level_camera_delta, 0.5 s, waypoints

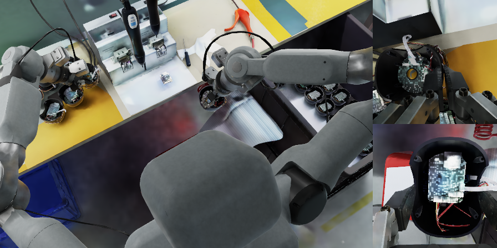R 86 1011 617, -17 97 19, 77 1 64, 68. L -332 1012 694, 33 87 38, 44 21 -87, 4. Camera 1089, 0 88 47, 100 0 0

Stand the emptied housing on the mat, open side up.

R562495497500513500485 L533471457500500499496
